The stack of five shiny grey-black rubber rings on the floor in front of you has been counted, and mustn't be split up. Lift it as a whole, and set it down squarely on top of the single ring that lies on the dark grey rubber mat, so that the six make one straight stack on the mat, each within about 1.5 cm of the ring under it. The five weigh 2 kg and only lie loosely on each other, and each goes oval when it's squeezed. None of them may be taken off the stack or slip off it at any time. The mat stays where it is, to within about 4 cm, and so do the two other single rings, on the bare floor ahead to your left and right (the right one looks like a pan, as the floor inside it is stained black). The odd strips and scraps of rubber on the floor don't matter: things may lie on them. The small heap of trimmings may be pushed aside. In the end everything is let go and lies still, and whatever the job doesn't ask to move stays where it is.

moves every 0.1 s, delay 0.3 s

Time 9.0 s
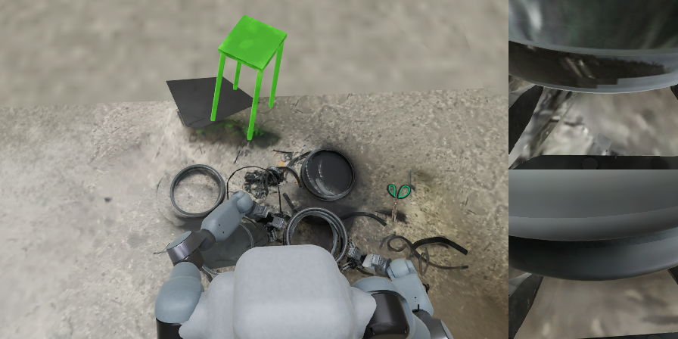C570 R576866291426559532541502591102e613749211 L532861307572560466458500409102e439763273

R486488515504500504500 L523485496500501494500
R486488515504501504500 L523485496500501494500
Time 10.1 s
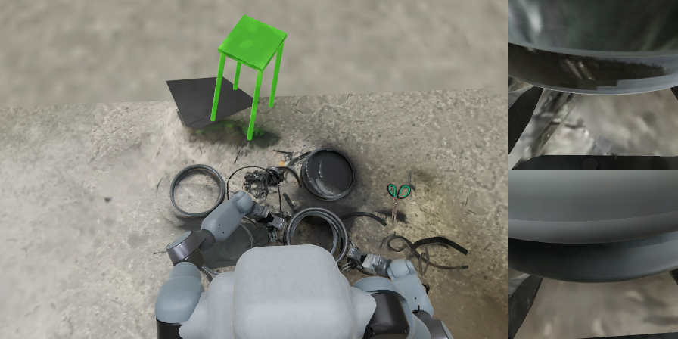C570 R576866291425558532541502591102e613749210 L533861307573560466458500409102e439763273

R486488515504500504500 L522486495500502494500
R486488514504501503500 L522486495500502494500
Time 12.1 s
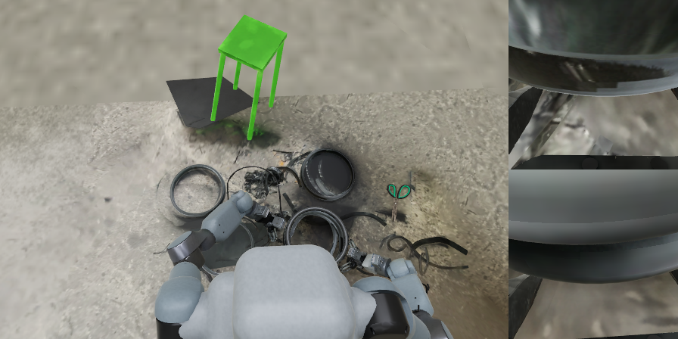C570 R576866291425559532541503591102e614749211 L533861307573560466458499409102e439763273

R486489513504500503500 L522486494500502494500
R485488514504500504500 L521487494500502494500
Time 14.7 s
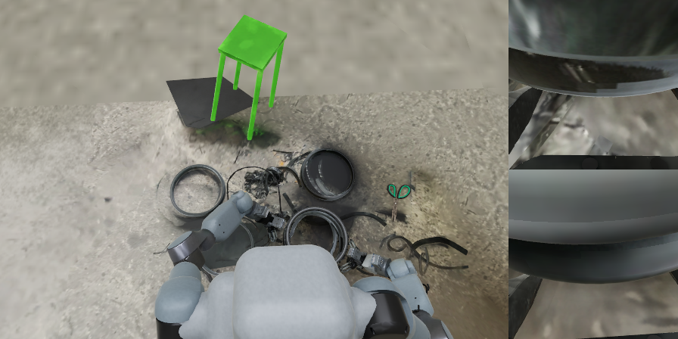C570 R576866291426559532541502591102e614749211 L533861307573560466458499409102e439763273

R486488515504500504500 L522485495500501495500
R486489514504501503500 L522486496500501495500
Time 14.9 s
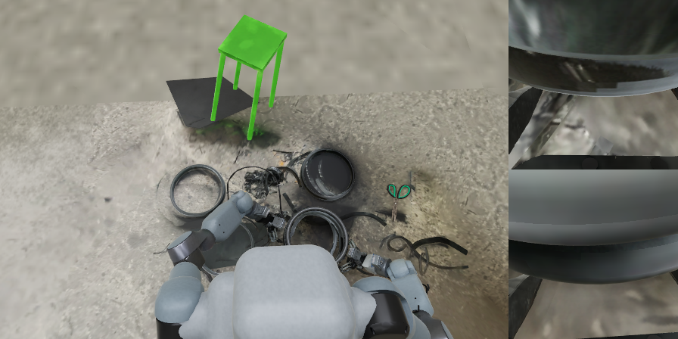C570 R576866291426559532541502591102e614749211 L533861307573560466458500409102e439763273

R487489514504501503500 L522486496501502494500
R486488514504500503500 L522486495501502494500
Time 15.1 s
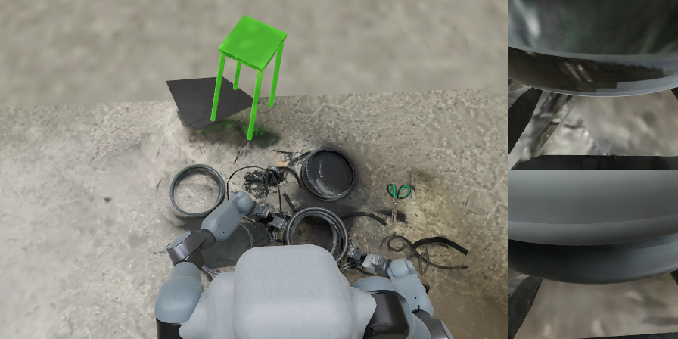C570 R576866291425558532541503591102e613749211 L533861307573559466458500409102e439763273

R486488514504500504500 L522486495500501495500
R486488514504500504500 L522486496500501495500
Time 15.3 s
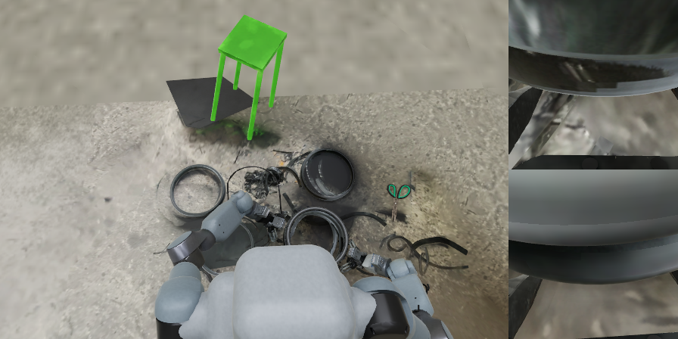C570 R576866291426559532541502591102e613749211 L533861307573560466458500409102e439763273

R486488515504500504500 L522486496500502495500
R487488515504500503500 L522486495501502495500
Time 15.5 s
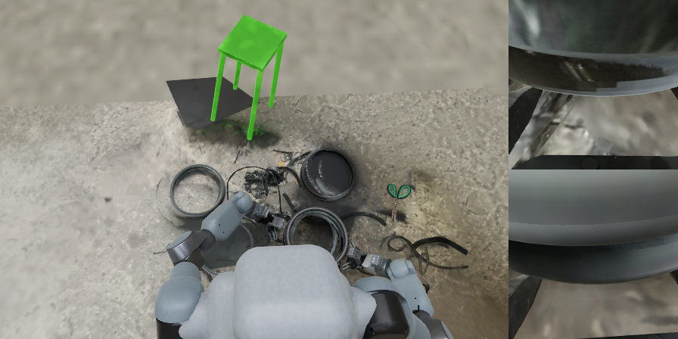C570 R576866291426559532541502591102e614749210 L533861307573559466458500409102e439763273

R487489514505501503500 L522485495501502494500
R487489514504501503500 L523485495500501494500
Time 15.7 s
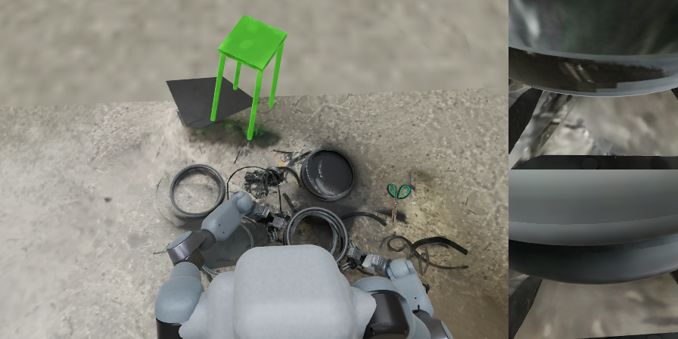C570 R576866291425558532541503591102e614749211 L533861307573560466458499409102e439763273

R486488513504500504500 L522486494500501495500
R486488514504500504500 L521487495500501495500
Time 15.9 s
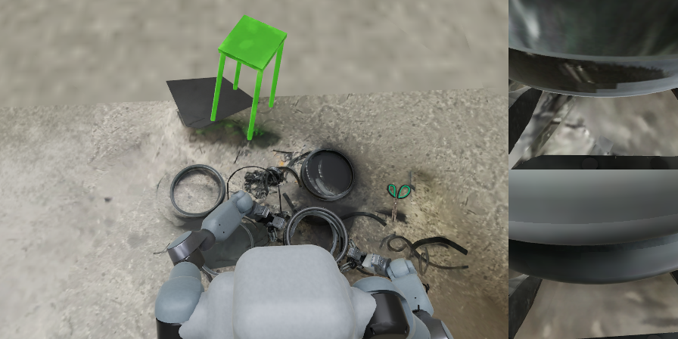C570 R576866291425558532541502591102e614749211 L533861308573560466458500409102e439763273

R486488515504500504500 L522486495500502495500
R486488515504501503500 L522486495500502495500
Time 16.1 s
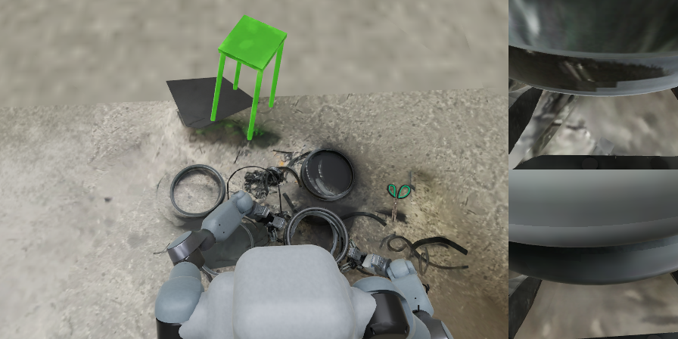C570 R576866291426559532541502591102e614749211 L533861307573559466458500409102e439763273

R487489515504501503500 L522486495500502494500
R486488514504500503500 L522486495500502494500
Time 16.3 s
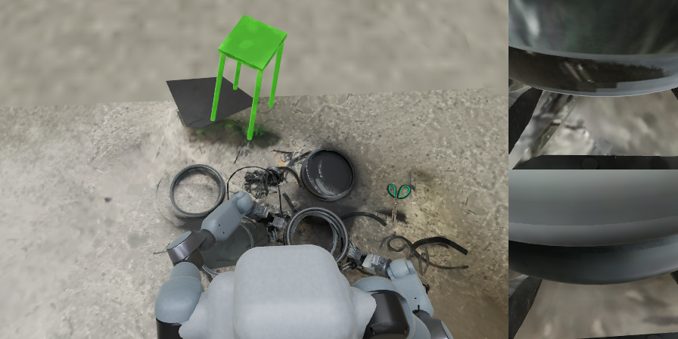C570 R576866291425558532541503591102e614749211 L533861307573560466458500409102e439763273

R486488514504500504500 L522486495500501495500
R487488515504500504500 L522485496501501495500
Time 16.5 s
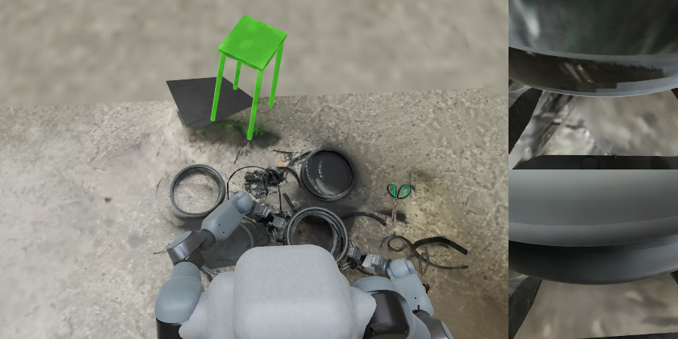C570 R576866291426559532541503591102e614749211 L533861307573560466458500409102e439763273

R487488515505500503500 L522485495501502495500
R487489514504501503500 L522486495500502495500
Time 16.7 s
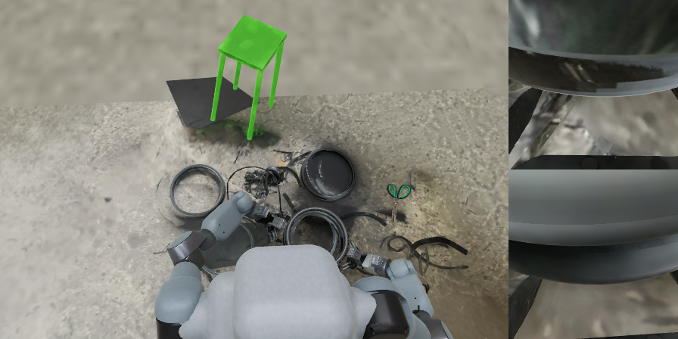C570 R576866291426559532541503591102e614749210 L533861307573559466458499409102e439763273

R486489514504501503500 L522486495500502495500
R486488514504500504500 L522486495500502495500
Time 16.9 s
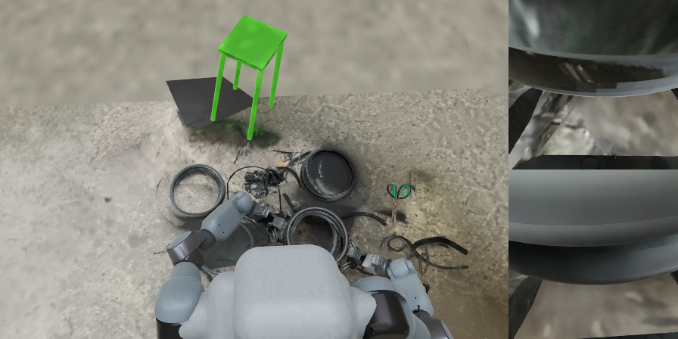C570 R576866291425558532541503591102e614749211 L533861307573560466458500409102e439763273

R486488514504500504500 L522486495500501495500
R486488515504500504500 L522487495500501495500
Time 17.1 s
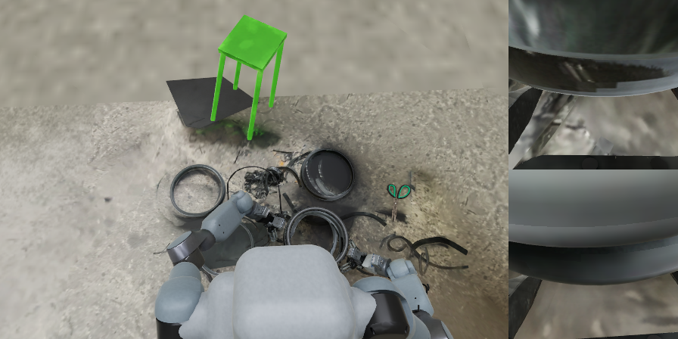C570 R576866291426559532541502591102e614749211 L533861307573560466458500409102e439763273

R486488515504501503500 L522486495501502494500
R486488514504501503500 L522486495501502494500
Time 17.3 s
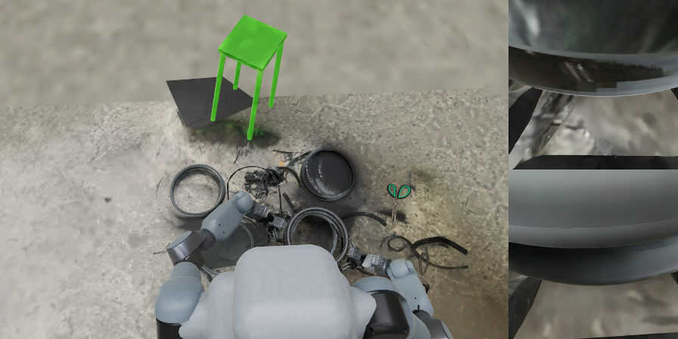C570 R576866291426559532541503591102e614749211 L533861307573560466458500409102e439763273

R486488514505500504500 L522486495500502495500
R486488514505500504500 L521487495500501495500
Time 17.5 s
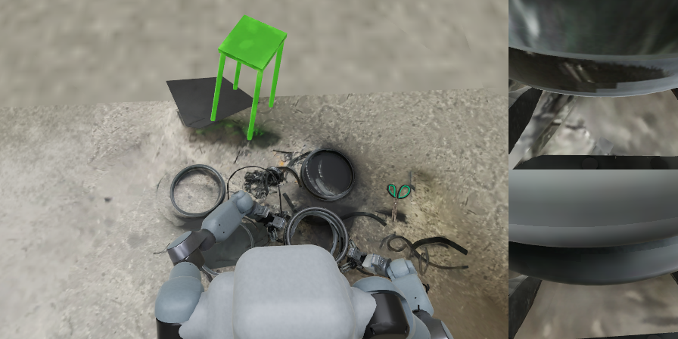C570 R576866291426559532541503591102e614749211 L533861307573560466458500409102e439763273

R486489514504500503500 L521487495500501495500
R486489514504501503500 L521487495500501495500
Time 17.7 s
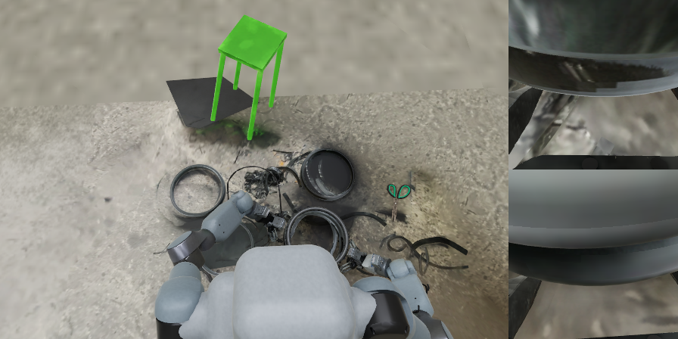C570 R576866291426559532541502591102e614749210 L533861307573559466458500409102e439763273

R486489514504500503500 L521487495500502495500
R486488514504500504500 L521487494500502495500
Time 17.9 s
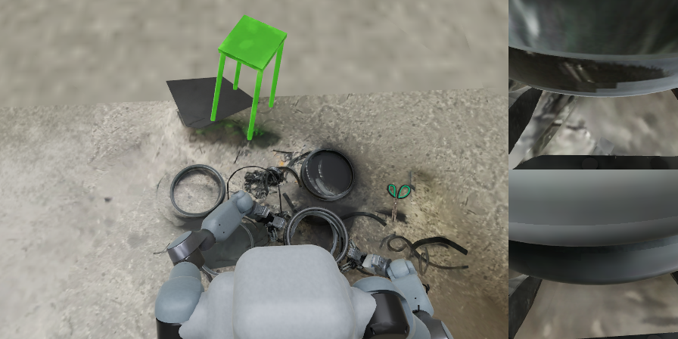C570 R576865291425558532541502591102e614749210 L533861307573559466458500409102e439763273

R486488514504500504500 L521486495500502495500
R486488515504500504500 L522486495500501495500
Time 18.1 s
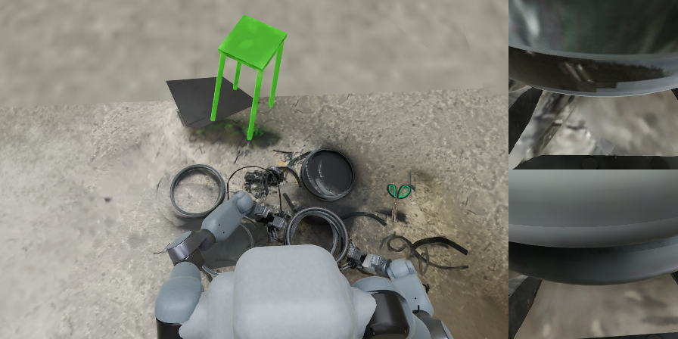C570 R576866291426559532541502591102e614749210 L533861308573559466458500409102e439763273

R486489515504501503500 L522486495500501495500
R487489515504501503500 L522486495500501495500
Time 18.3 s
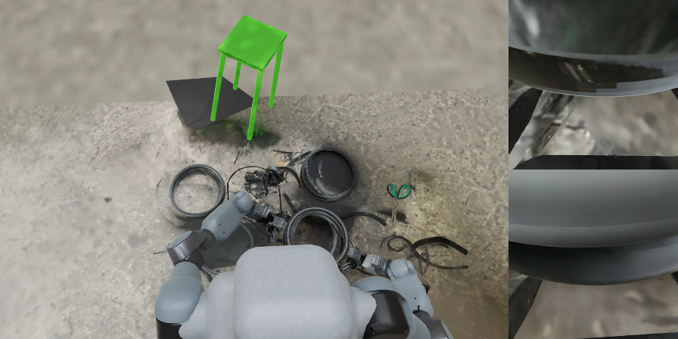C570 R576866291426559532541502591102e613749210 L533861307573559466458500409102e439763273

R486488514504500504500 L521486495500502494500
R486488514504500504500 L521487494500502494500
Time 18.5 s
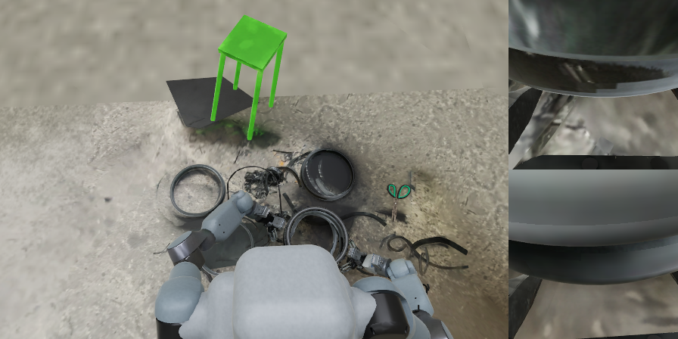C570 R576866291425559532541502591102e613749211 L533861307573560466458500409102e439763273

R486488514504500503500 L521487495500501495500
R487489514504501503500 L522486496501501495500
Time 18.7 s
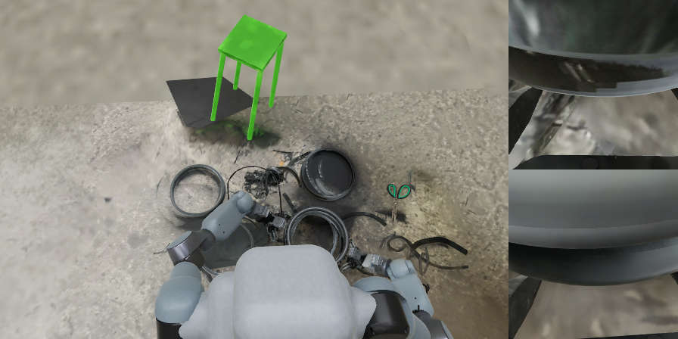C570 R576866291426559532541502591102e613749211 L533861308573559466458500409102e439763273

R483483515504499503500 L519480494501501495500
R478477514504497504500 L515475492500501494500
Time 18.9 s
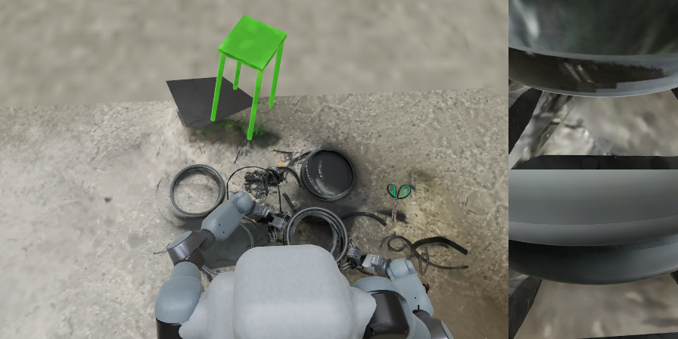C570 R576866291425558532541503591102e613749211 L533861307573559466458500409102e439763273

R469471514505496504500 L506469491500500494500
R463468514504495504500 L499466489500498494500
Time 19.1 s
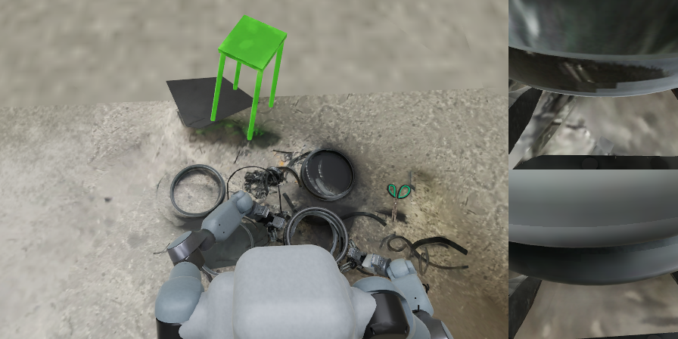C570 R576865291426559532541503591102e614749210 L533861307573560467458500409102e438763273

R457468513504494504500 L492467488500497494500
R455469513504493504500 L490468488501496494500
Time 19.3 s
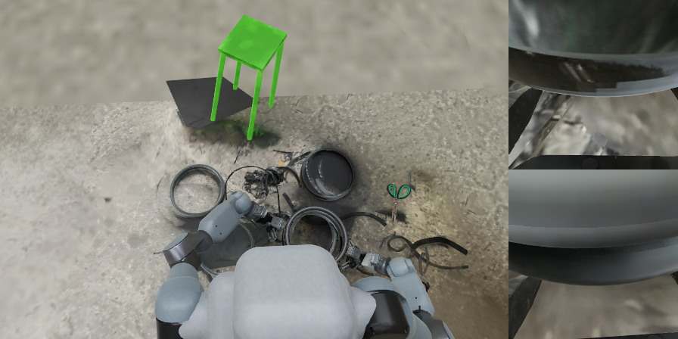C570 R574863292425559531539503592102e614748210 L531858307573559467459500409102e434763271

R459473511504495504500 L496473488501498495500
R458477510504495504500 L495476488501497495500
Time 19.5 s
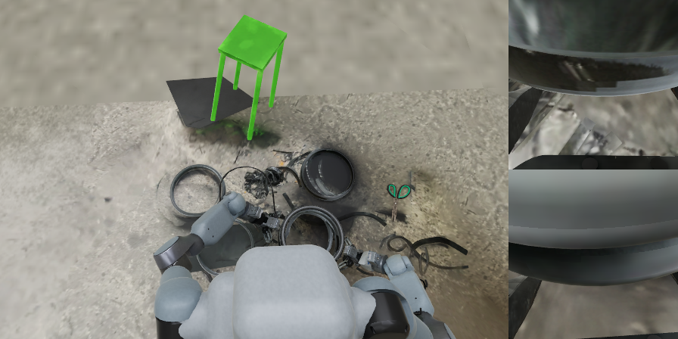C570 R569860292424559528536503593102e615747209 L525855306575559469462500407102e427762267

R455480510504494504500 L492477488500496494500
R453481510503494505500 L491480489500497494500
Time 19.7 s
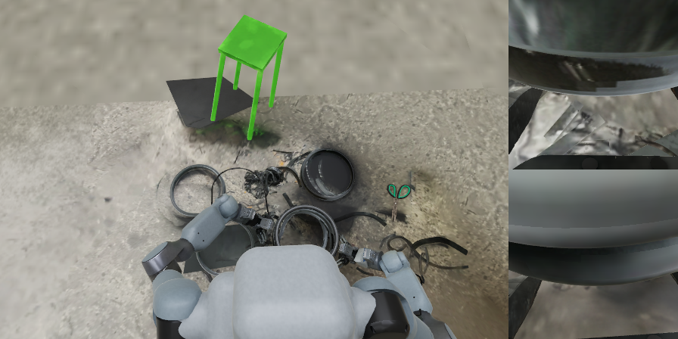C570 R563856293423558525533503595102e615746208 L519852305576559473466500406102e420761263

R451481512503494505500 L488484491501496495500
R449483512504493505500 L487484491501495494500
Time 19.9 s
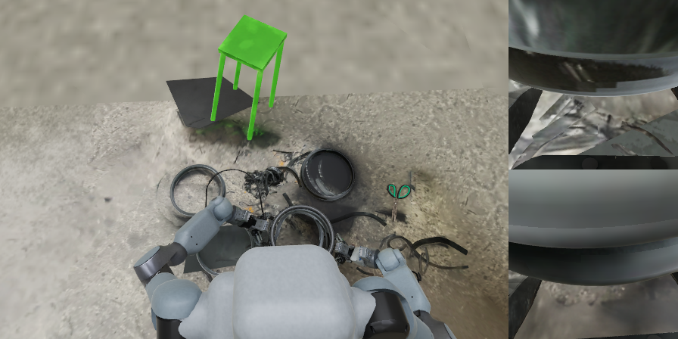C570 R558855293422559523529502596102e615746208 L514850304577559475469500405102e414759259

R450484510503493505500 L489485490501496494500
R450485509503494505500 L489487491501496495500
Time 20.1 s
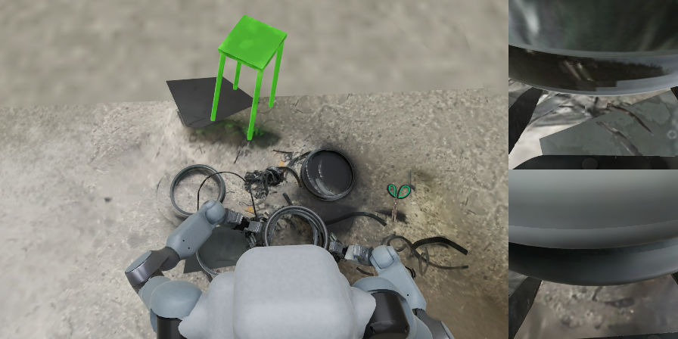C570 R552854294421559519526503597102e614748209 L507849303577559478473500404102e409757255

R448484510503493505500 L488485491501496495500
R450484508503494505500 L490486491501496495500
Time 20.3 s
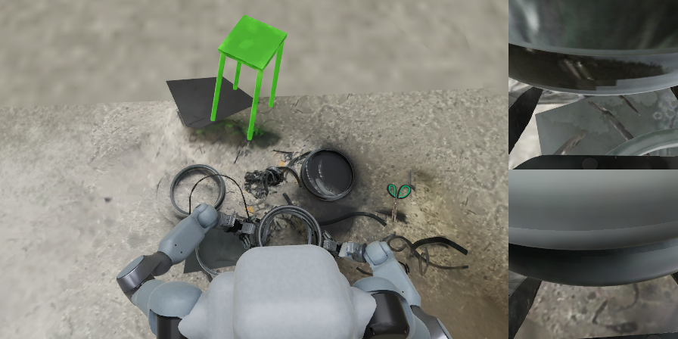C570 R546854295420558516521502598102e613750211 L501849302579559482477500403102e405755251

R449483508503494505500 L489486492501496494500
R447484507502493505500 L488486492501496494500
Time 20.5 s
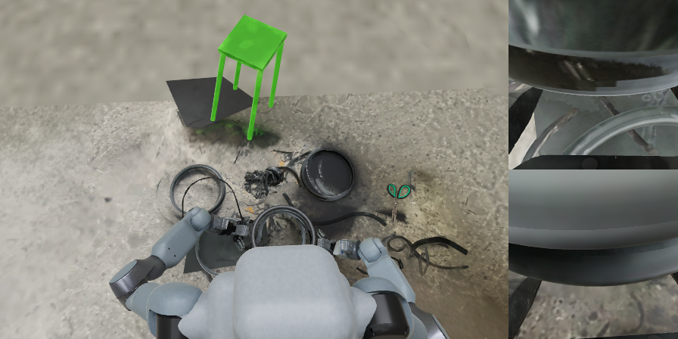C570 R540854296420559513517502598102e611752213 L494849301579559485481500402102e401753248

R449483508502493506500 L489487494501496495500
R448482507503493506500 L489488494502496495500
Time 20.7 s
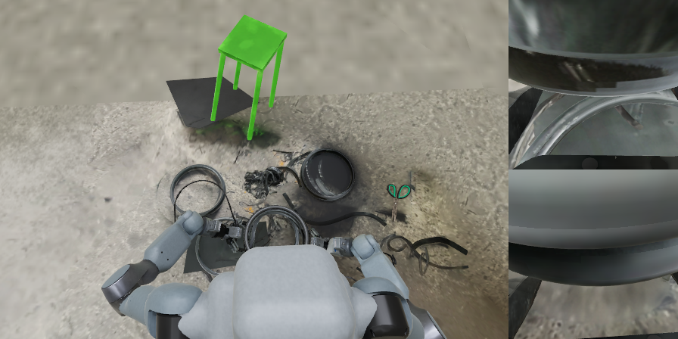C570 R533854296420559510513502599102e609754215 L488849299580559488485500401102e397750245

R447485506502493505500 L488487493502495494500e492492481
R449485504501494505500 L491487493501496495500e494494483
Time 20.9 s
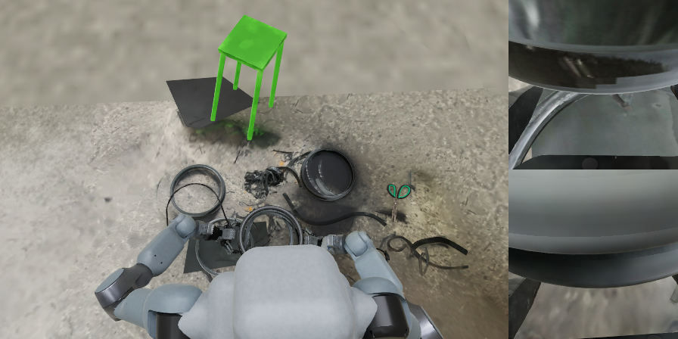C570 R527854297419559506509502600102e607756218 L481849298580559491489500401102e394748242

R447484504502494506500 L489488494501496495500
R446485504502493506500 L488487495502495494500
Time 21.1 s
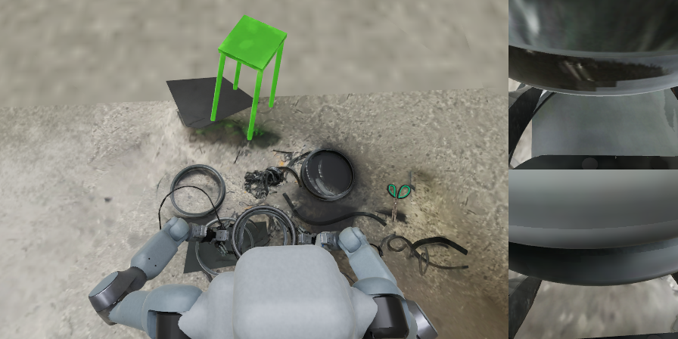C570 R521854298419559503505502600102e605759221 L475849297580559495493500400102e391746239

R448484503501494506500 L490489495502495495500
R446484502501494506500 L488491495502496495500
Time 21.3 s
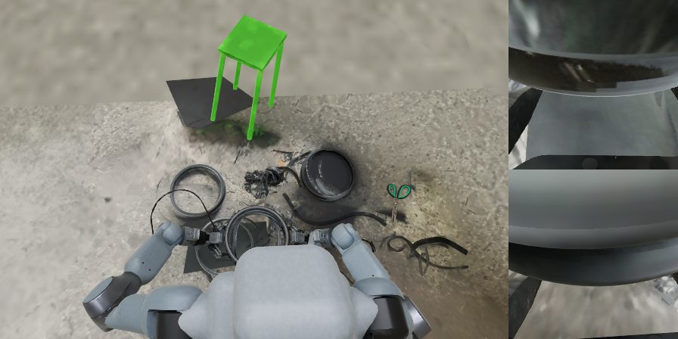C570 R514854299419559499501502600102e602761224 L469849296580559498497500400102e389743236

R445486502501493505500 L487491495502495495500
R448485502501493505500 L489492496502495495500
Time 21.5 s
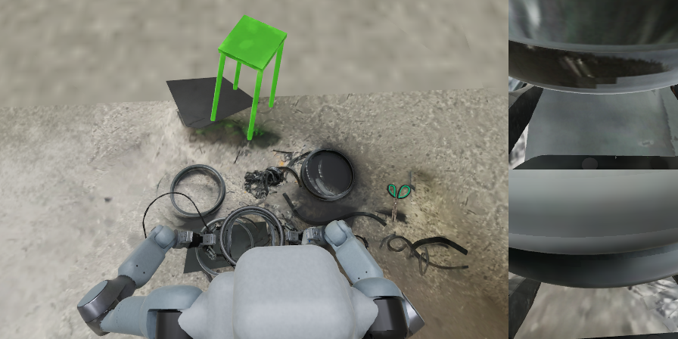C570 R508854299419558496496502600102e599763227 L463848295581559502502500400102e387741233

R447485501501493506500 L489493496502496495500
R449488501501494506500 L490493498502496495500
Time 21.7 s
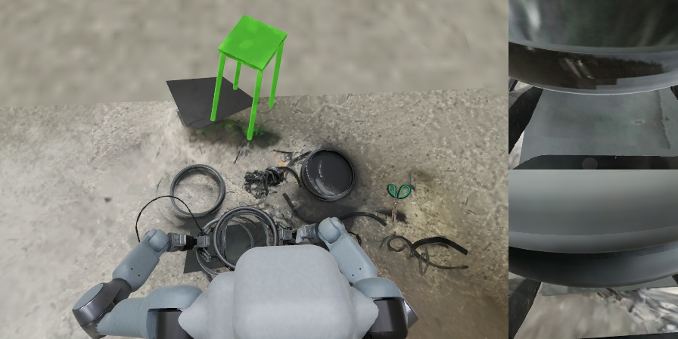C570 R501854300419559493493502600102e596765230 L457849294581559505506500400102e386739231

R453487500500495506500 L494494499502497496500e503502489
R457486499500496505500 L499495500502497496500e505505489
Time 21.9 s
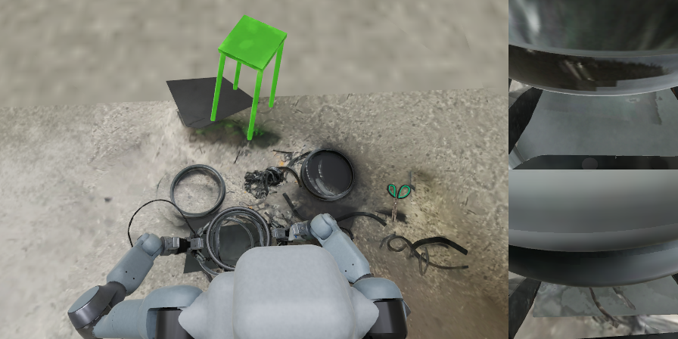C570 R495854301420558489488502599102e592767234 L450849292581559508510500400102e384737230

R462488500501496505500e489503518 L503494501503498495500
R464488499501496505500e491502518 L505494502503498495500
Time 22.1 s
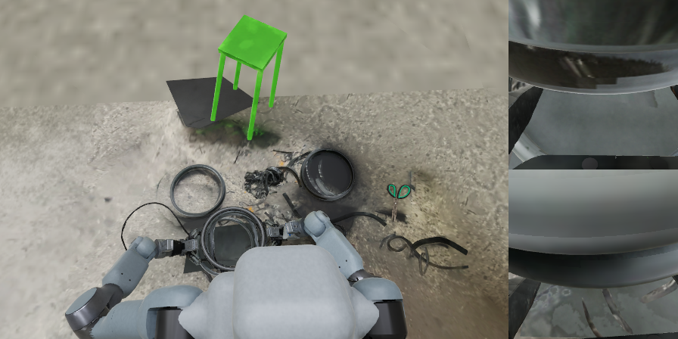C570 R489855301420558487485502599102e588768237 L445850292580559511513500401102e384736228

R468486498501497506500 L509493503503499495500
R471487498500498506500 L511495503502500495500
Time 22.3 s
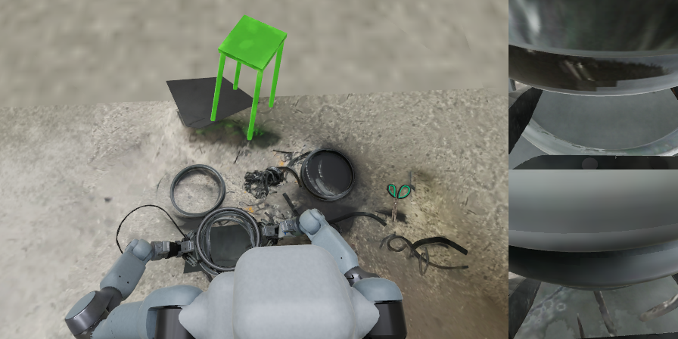C570 R485856301420558485483502598102e586769240 L441850291580559513515500401102e384736227

R472488498500498506500 L512496504502500496500
R472488499501498505500 L513496505503500496500e508510495
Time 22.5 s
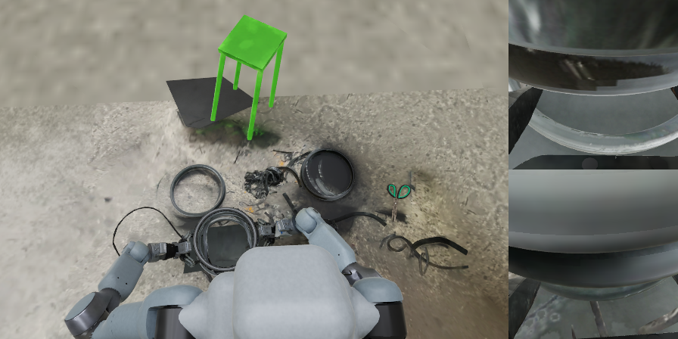C570 R482856302421558483481502598102e586769243 L439851290580559514517500401102e384736226

R474487499501498505500e497500511 L514495505503500496500e509510494
R475488498500499506500e498499511 L516496505503500496500
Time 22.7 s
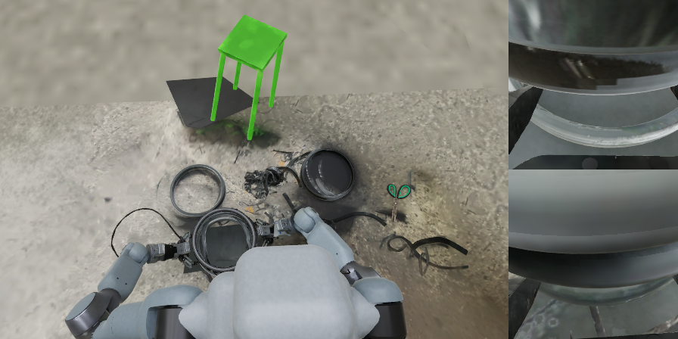C570 R481857302421558482480502598102e584769244 L438852290580559514518500402102e385737226

R478489498500499506500 L518497506503501495500
R480489498501499505500 L520496506503501495500
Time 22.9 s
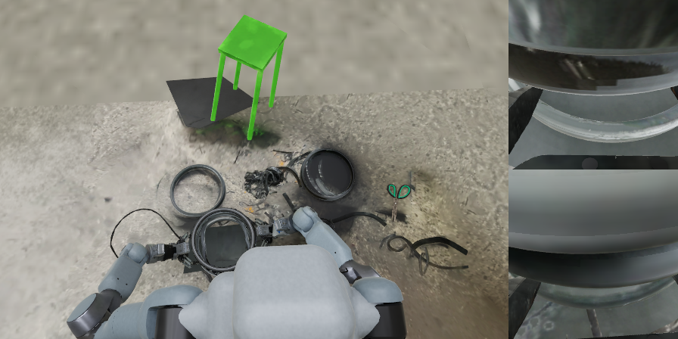C570 R480858302421558482479502598102e584770246 L436853290579559515519500402102e385738225

R479486499501499505500 L519494507503501496500
R478485498501499506500 L519492507503501496500
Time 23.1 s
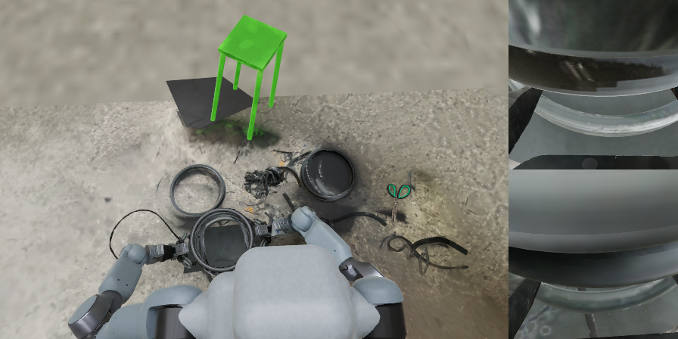C570 R479859302421558482479502598102e584769247 L436854290579559515519500402102e386739225

R479484498501499506500 L519491507503501495500
R479484498500500505500 L519491506503501495500
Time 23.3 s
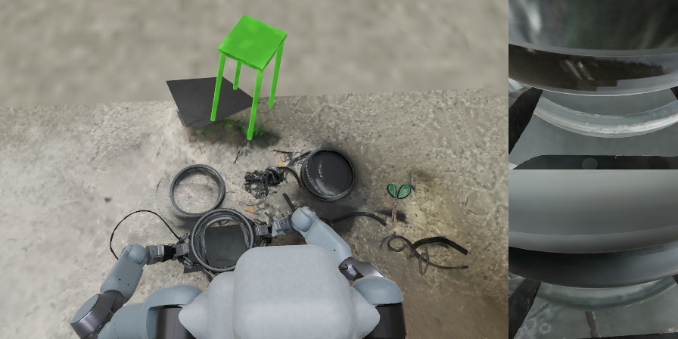C570 R479860302421558482479502598102e584769248 L436855290579559516519500402102e387740225

R478484498500500505500 L519491506503501496500
R478484498500499505500 L519491506503501496500
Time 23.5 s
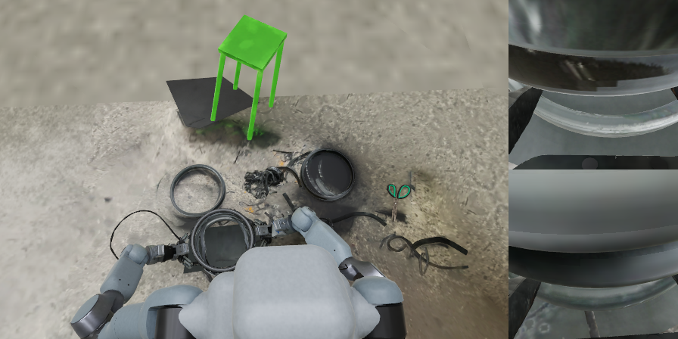C570 R479860302421558482479502598102e584769248 L436855290579559516519500402102e387740225

R478483498501499506500 L519491506503501496500
R478483498501499506500 L518491507503501496500
